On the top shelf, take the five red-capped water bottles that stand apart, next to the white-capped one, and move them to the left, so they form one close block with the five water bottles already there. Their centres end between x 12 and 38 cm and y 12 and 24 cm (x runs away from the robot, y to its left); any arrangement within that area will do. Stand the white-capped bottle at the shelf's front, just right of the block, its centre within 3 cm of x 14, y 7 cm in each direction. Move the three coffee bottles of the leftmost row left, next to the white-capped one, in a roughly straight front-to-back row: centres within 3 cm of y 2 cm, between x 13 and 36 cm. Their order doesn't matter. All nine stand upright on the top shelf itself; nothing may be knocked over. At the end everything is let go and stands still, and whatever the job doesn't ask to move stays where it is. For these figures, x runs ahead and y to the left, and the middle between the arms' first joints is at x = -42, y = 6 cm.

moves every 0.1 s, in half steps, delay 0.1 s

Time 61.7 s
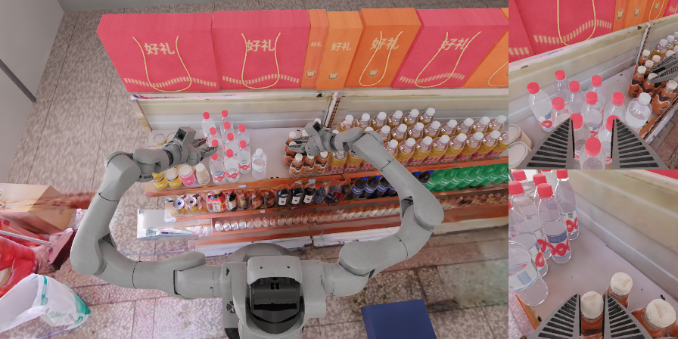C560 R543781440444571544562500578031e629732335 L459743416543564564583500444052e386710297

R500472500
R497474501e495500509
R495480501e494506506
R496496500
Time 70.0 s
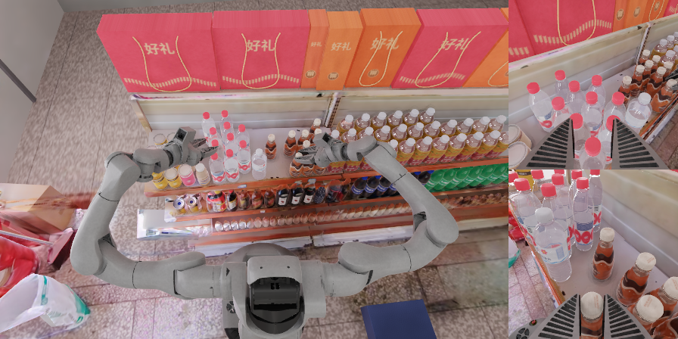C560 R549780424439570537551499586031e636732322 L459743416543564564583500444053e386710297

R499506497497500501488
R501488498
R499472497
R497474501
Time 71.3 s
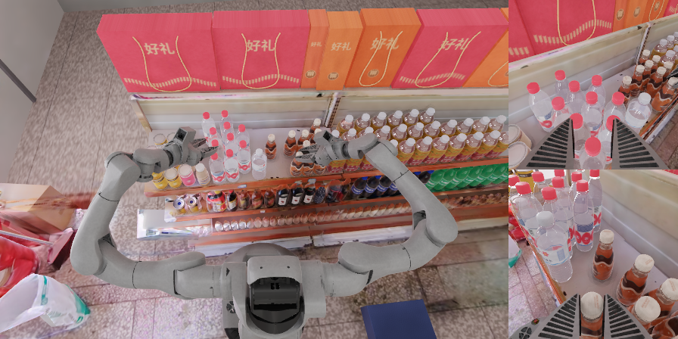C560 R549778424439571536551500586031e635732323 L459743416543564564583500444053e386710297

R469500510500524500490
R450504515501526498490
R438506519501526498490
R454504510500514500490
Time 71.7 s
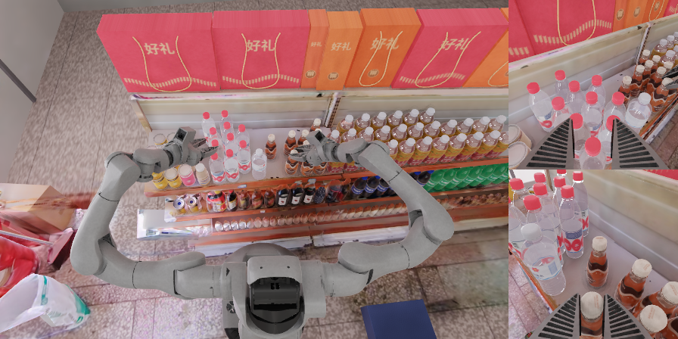C560 R542778427446571546565500576031e633733327 L459743416543564564583500444053e386710297

R453502512500514500490e466528543
R443500522500522500490e454530554
R450506510498514499490
R457502510500512500490
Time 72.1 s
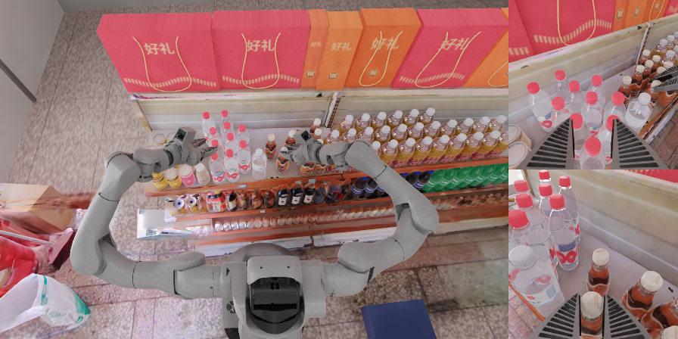C560 R532778430453571552574500567031e626738336 L459743416543564564583500444053e386710297

R459496518502516501490
R456496516502514501490
R466494515502510501490
R472498512
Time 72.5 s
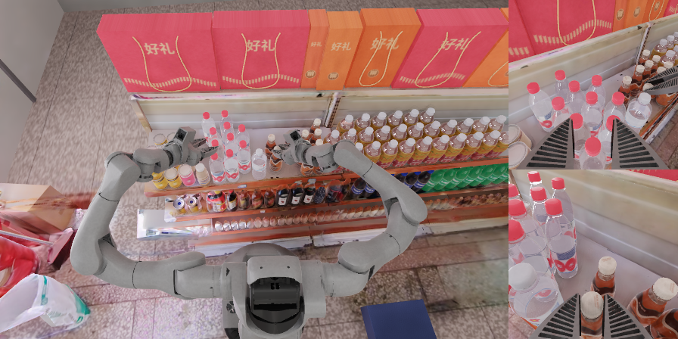C560 R524778433459571557581500559031e620741342 L459743416543564564583500444053e386710297

R479504508
R484506507
R490504508e496490507
R498506508e501490503
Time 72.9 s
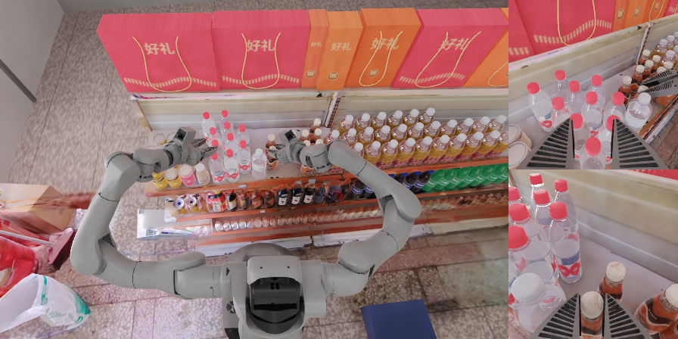C560 R521780433458571556581501559031e617742344 L459743416543564564583500444053e386710297

R503500511
R506506510
R505512508
R506512506
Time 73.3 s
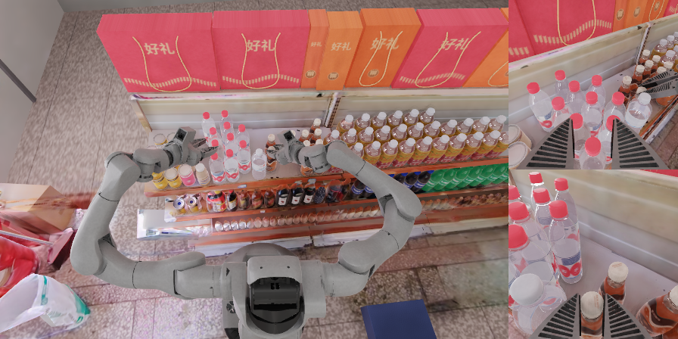C560 R520781434458571557581501559031e618741344 L459743416543564564583500444053e386710297

R506508506501502498516
R506508506501502498516
R506506506501502498512
R506504506
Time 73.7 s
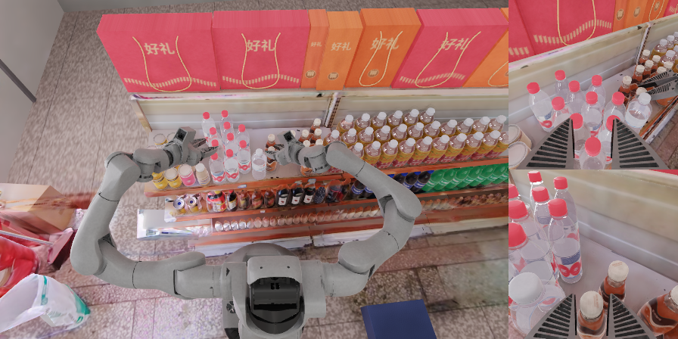C560 R520781434458571557581501559044e618742344 L459743416543564564583500444053e386710297

R506504506
R504504505
R502502504
hold
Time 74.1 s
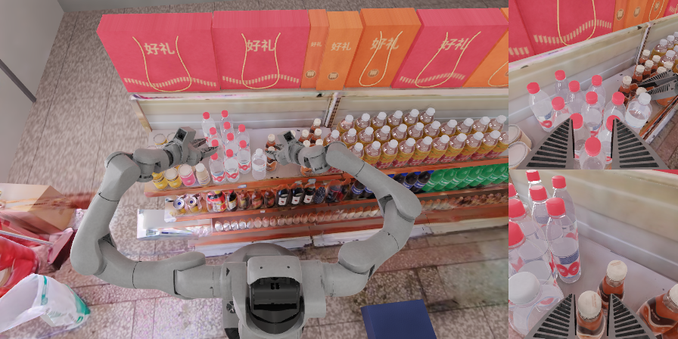C560 R520782434459571557581500558044e618741344 L459743416543564564583500444053e386710297

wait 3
R500470500500500500505
R500438500500500500505
R509432505500490500507
R523440516500482500505
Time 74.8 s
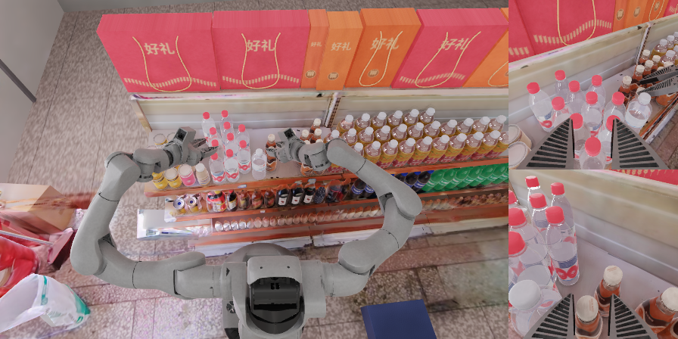C560 R520774435457571556580501560050e618738345 L459743416543564564583500444053e386710297

R549468531500482500500
R563486539500486500500
R555500528498490499500e523476485
R552504526498488499500e523474485
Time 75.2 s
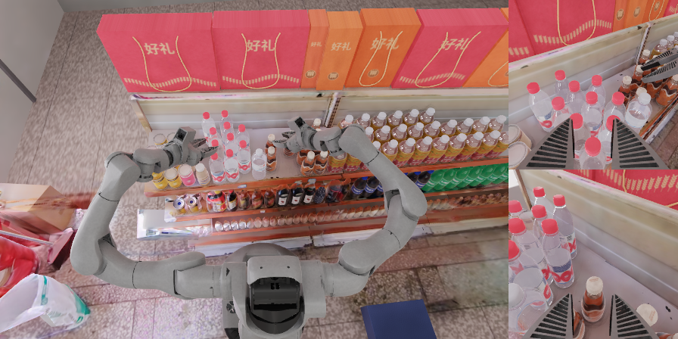C560 R529771441452571552573500568052e619734345 L459743416543564564583500444053e386710297

R555488537502488501500
R550490534501490503500
R528492519
R523492516502496501500
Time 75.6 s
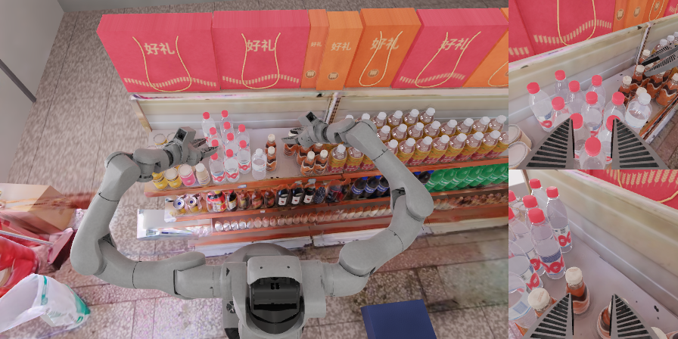C560 R538772446448571547567500574052e622731343 L459743416543564564583500444053e386710297

R524498514500494500500
R526496515
R520492514501496503500
R516494512
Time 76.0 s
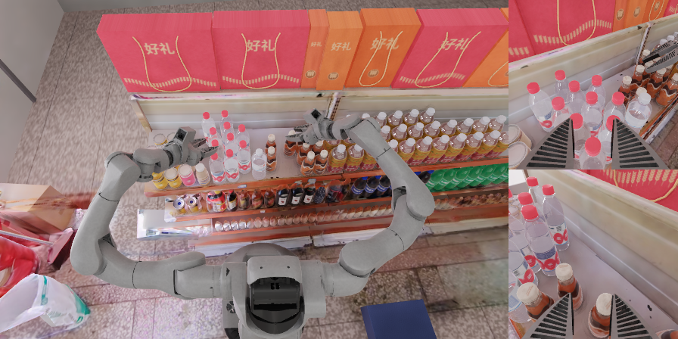C560 R543773450446571545564500576052e622730343 L459743416543564564583500444053e386710297

R515496511500498500500
R512496507500496500500
R506494506
R508494507
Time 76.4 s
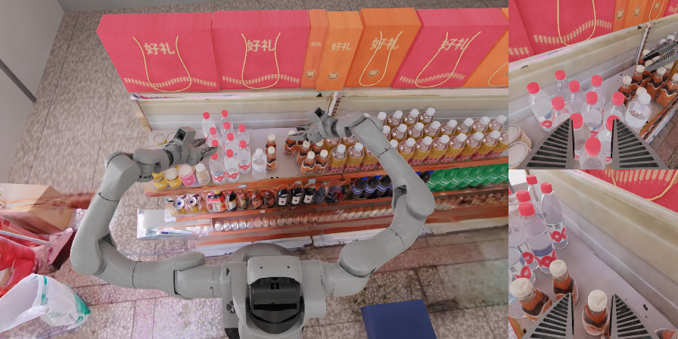C560 R546773451445571544563500578052e623729343 L459743416543564564583500444053e386710297

R508494507502498501500
R505494503
R502494501
R502496501
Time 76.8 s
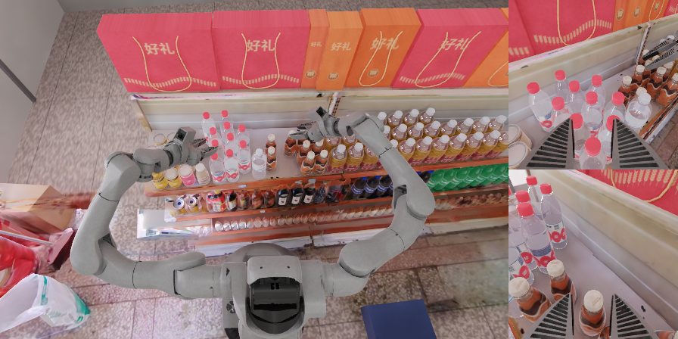C560 R547773452445571544562500578052e623729343 L459743416543564564583500444053e386710297

R502496501
R501496498
R501494498
R500496500
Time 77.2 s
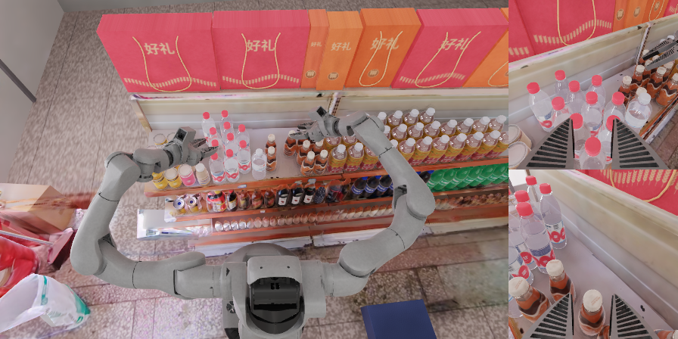C560 R547773452445571544562500578052e623729343 L459743416543564564583500444053e386710297

hold
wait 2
R490518508500500500493
R483532518500500500493
R484534516
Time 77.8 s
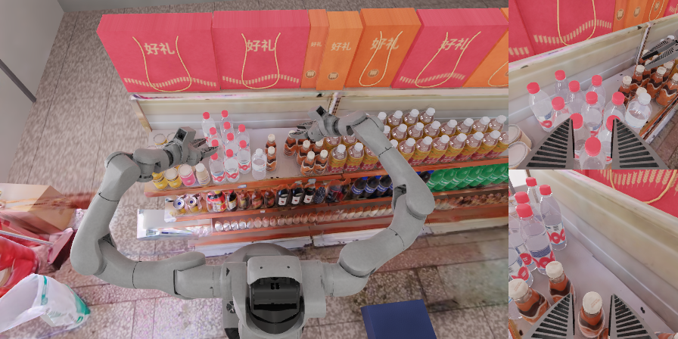C560 R546774453444570544562500578047e622730343 L459743416543564564583500444053e386710297

R488532509
R491532507
R495532504
R498522503
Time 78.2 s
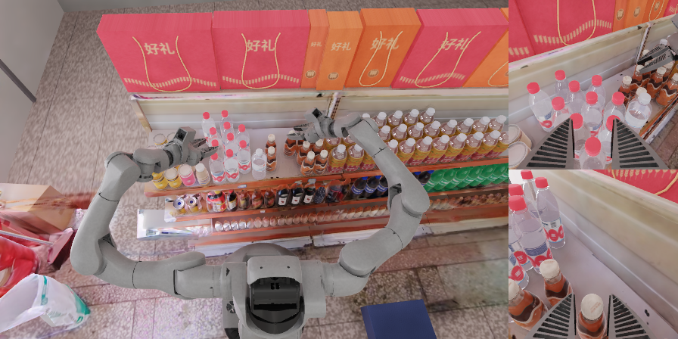C560 R544779455444570544562500578045e620732345 L459743416543564564583500444053e386710297

R499512502498500499472
R499508502498500499472
R500504500500500500488
R500504500500500500488
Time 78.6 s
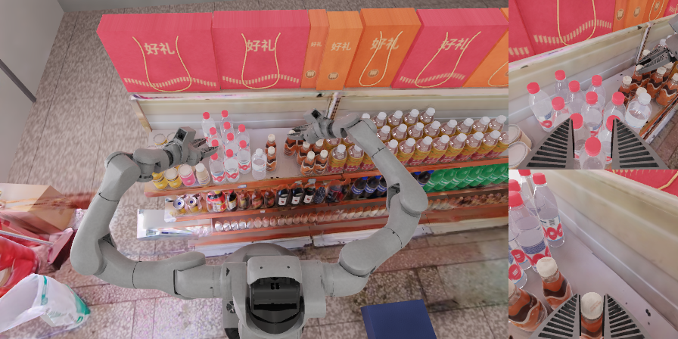C560 R544781456444570544562500578031e620733345 L459743416543564564583500444053e386710297

R500504500500500500488
R500490500
R500474500
R500476500
R497486501
R498492499
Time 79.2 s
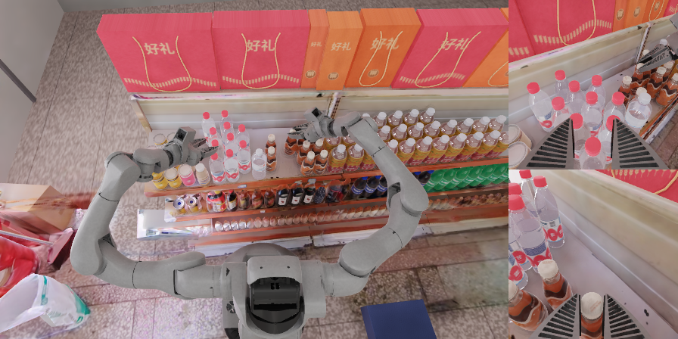C560 R544779456445571544562500578031e620732345 L459743416543564564583500444053e386710297

R497492501
R497492501
R497492501
R498494499
R498494499
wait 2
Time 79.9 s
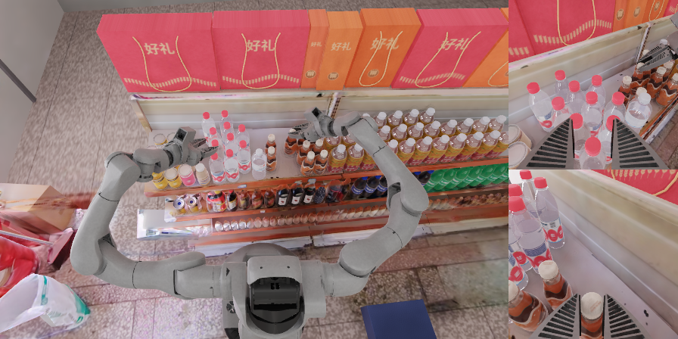C560 R544778456445571544562500578031e619732346 L459743416543564564583500444053e386710297

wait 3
R486500508500508500490
R472500516500516500490
R453508521498518499490
R443514527497518501490
R436510530497516501490
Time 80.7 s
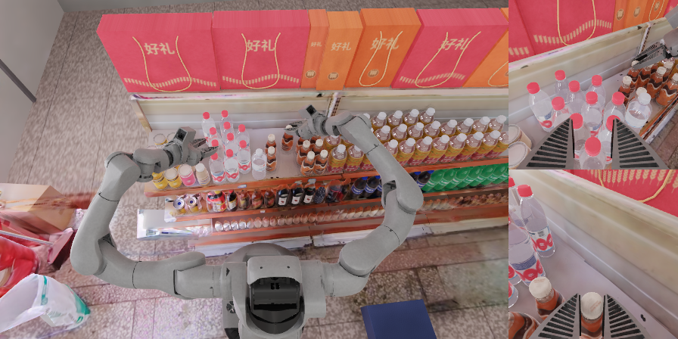C560 R539776461450570551571499570031e615733349 L459743416543564564583500444053e386710297

R438512526497516501490
R458510512497510501490
R462512505498508499490
R462508510498510499490
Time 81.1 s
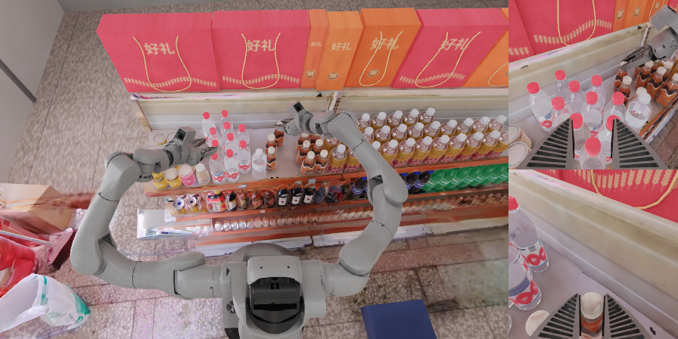C560 R530777466457571556579499562031e605735355 L459743416543564564583500444053e386710297

R455508506499508502490
R469508501499506502490e489496507
R476514497e498492503
R484504507
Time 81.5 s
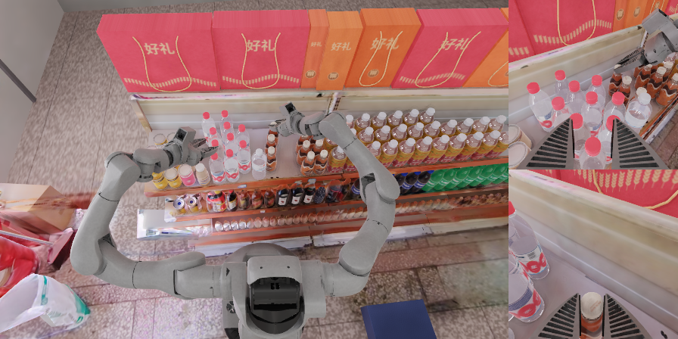C560 R523779466459571557581500559031e601736357 L459743416543564564583500444053e386710297

R485504505
R483510497
R489516498
R494520499
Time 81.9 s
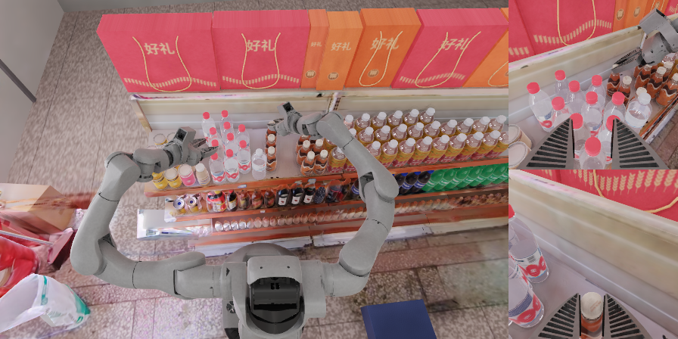C560 R521778467459570558581500558031e600736358 L459743416543564564583500444053e386710297

R497522498e505496499
R497522498e508494498
R499510502
R500510500498500499516
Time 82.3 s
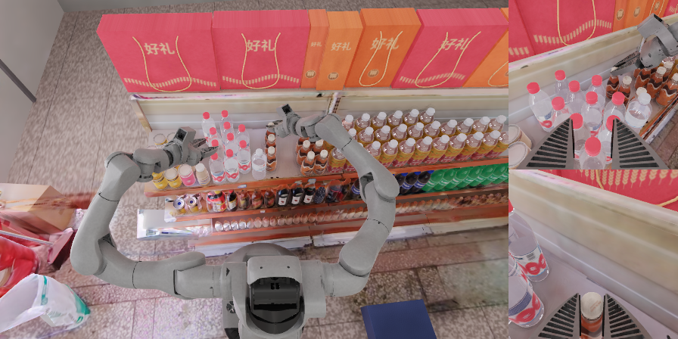C560 R520781467459570558581500558031e601736357 L459743416543564564583500444053e386710297

R499510497498500499516
R498510496498500499512
R499510495
R499510495
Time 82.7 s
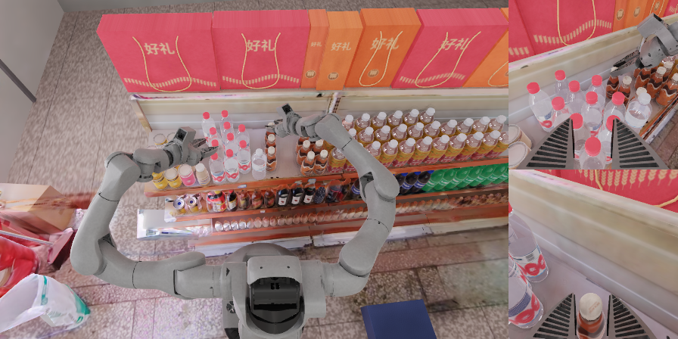C560 R520781468459570558581500558044e601735357 L459743416543564564583500444053e386710297

R500510496
R499506497
R499504497
hold
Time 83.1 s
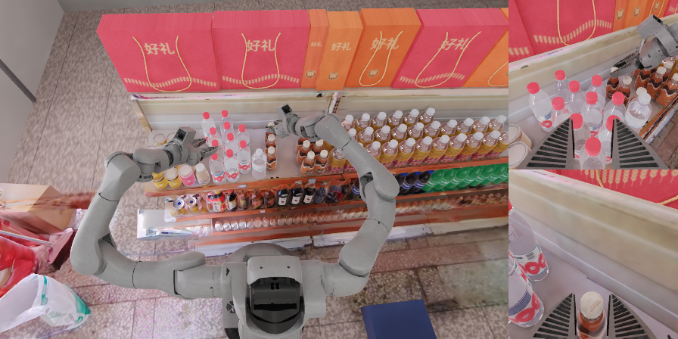C560 R520781467459571558581500558044e601735358 L459743416543564564583500444053e386710297

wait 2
R504470498500500500505
R505438496500500500505
R515402486502500501523
R525390473503500502521
R542392460504500500511
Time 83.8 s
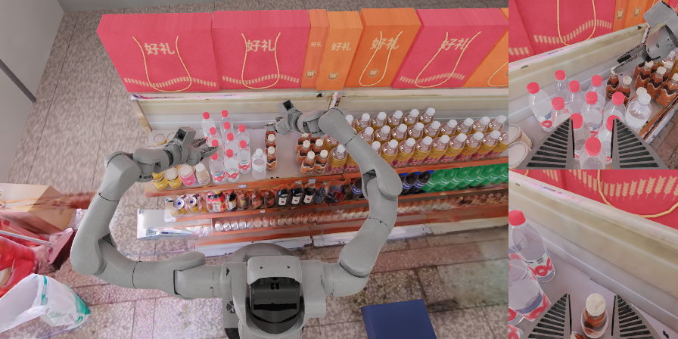C560 R522768462458571556581501559067e603729358 L459743416543564564583500444053e386710297

R550400450
R549414452e553446473
R546428457e552446470
R532448484
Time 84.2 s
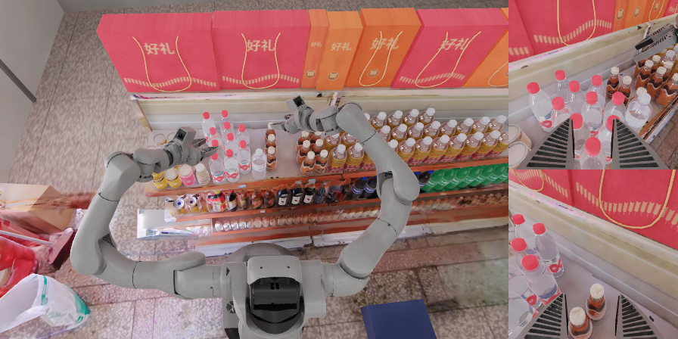C560 R530753451458572556580501559068e611722354 L459743416543564564583500444053e386710297

R517472503
R504492505
R501494503
R501494503
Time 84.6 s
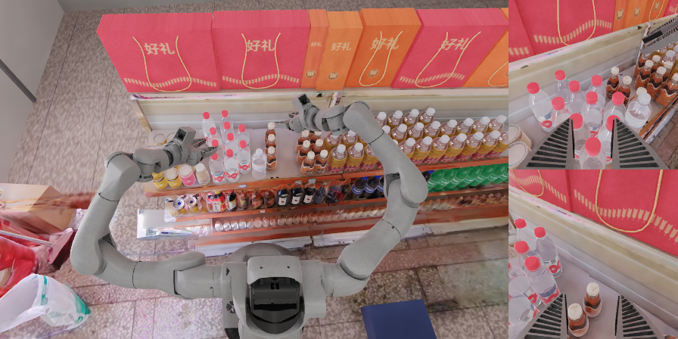C560 R532750451459571557581500559068e614719353 L459743416543564564583500444053e386710297

R501494503
R501494503
R501496503
hold
hold
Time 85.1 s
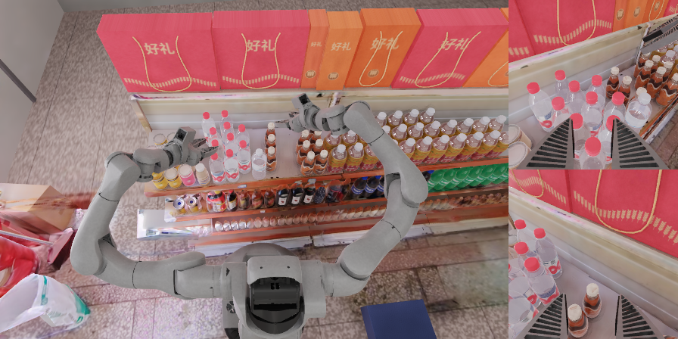C560 R532750451459571557581500559068e614719353 L459743416543564564583500444053e386710297

hold
hold
hold
hold
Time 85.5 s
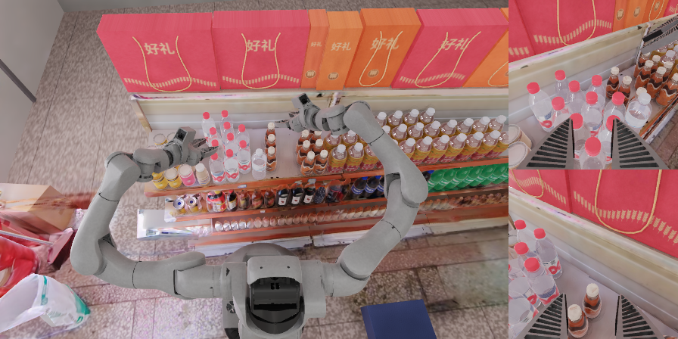C560 R532750451458571557581500559068e614719353 L459743416543564564583500444053e386710297

hold
hold
hold
hold
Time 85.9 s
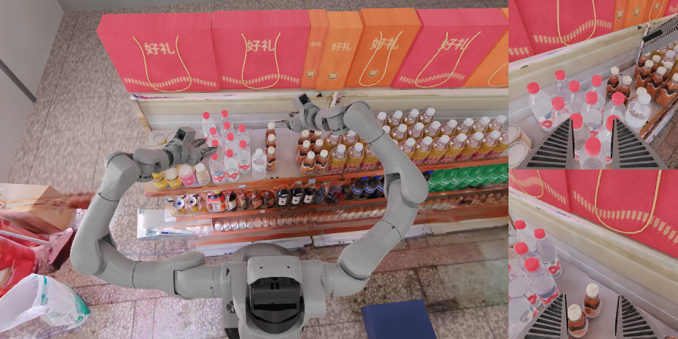C560 R532750451458571557581500559068e614719353 L459743416543564564583500444053e386710297

hold
hold
hold
